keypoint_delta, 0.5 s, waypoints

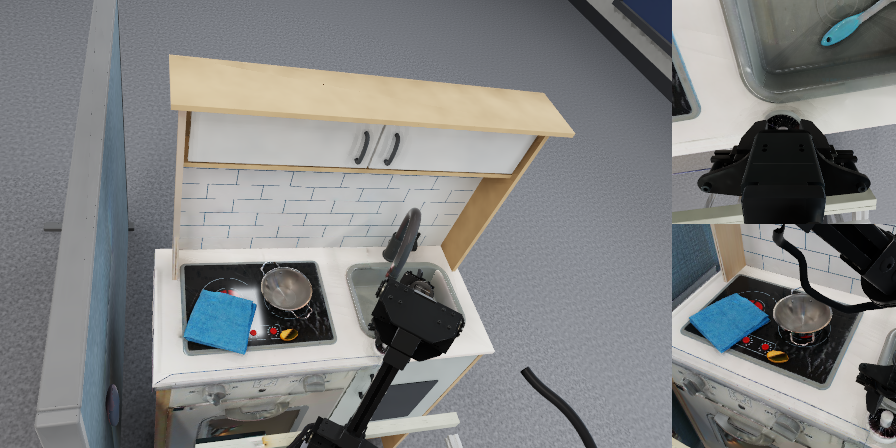R 312 811 508, 1 100 3, 100 -1 6, 33. Camera 912, 18 71 68, 97 -25 0

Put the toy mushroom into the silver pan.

R500502499533500500467500496
